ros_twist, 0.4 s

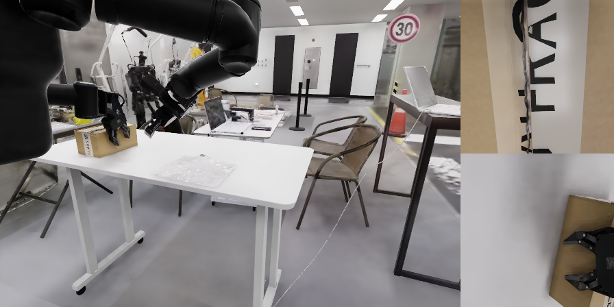R 434 6 142, 20 71 -68, 96 -1 28, 106. L 515 278 56, 34 8 -94, 94 -2 34, 55. Camera -293 -635 355, 86 41 -31, 43 -90 0

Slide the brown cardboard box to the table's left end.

right_twist: {linear: {x: 0.000, y: 0.000, z: 0.000}, angular: {x: 0.00, y: 0.00, z: 0.00}}
right_gripper: {position: 0.106}
left_twist: {linear: {x: 0.015, y: 0.176, z: -0.002}, angular: {x: 0.00, y: 0.00, z: 0.00}}
left_gripper: {position: 0.055}
